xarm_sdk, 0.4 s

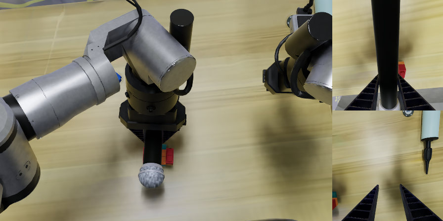R 378 -266 151, 24 -3 -97, -12 -99 0, 44. L 322 0 77, -24 4 -97, -15 -99 0, 36. Camera 153 -8 892, 27 -3 -96, -11 -99 0
right.set_servo_cartesian([378.2, -265.9, 150.6, 179.9, -14.1, -7.0])
right.set_gripper_position(365)
left.set_servo_cartesian([322.0, -0.4, 76.7, -179.7, 14.1, -8.6])
left.set_gripper_position(298)

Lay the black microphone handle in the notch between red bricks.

right.set_servo_cartesian([378.1, -265.9, 150.5, 180.0, -14.2, -7.0])
right.set_gripper_position(370)
left.set_servo_cartesian([327.4, -10.0, 62.1, -179.7, 13.6, -8.2])
left.set_gripper_position(0)
